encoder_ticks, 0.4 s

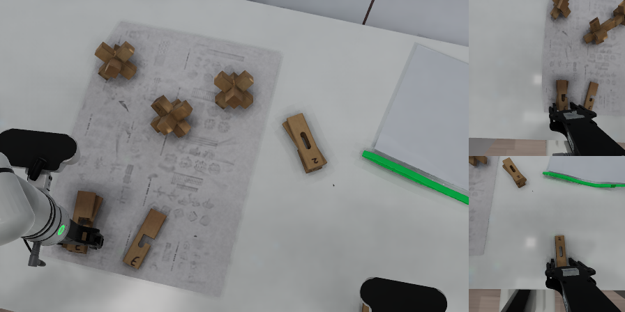R joints 27 86 -157 -112 29 69 76, 202 -208 14, 14 1 -99, 8 -100 0, 45. L joints -22 -89 -53 -99 -47 81 126, 239 251 34, 1 0 -100, 13 -99 0, 45. Camera 157 -17 949, 28 7 -96, 26 -97 0
2358,3022,264,777,2382,2830,2915,45,1795,1040,1439,917,1512,2973,3487,45

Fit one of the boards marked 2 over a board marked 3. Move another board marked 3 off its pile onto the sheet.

2352,3028,272,780,2385,2837,2905,0,1793,1040,1439,922,1507,2975,3489,0
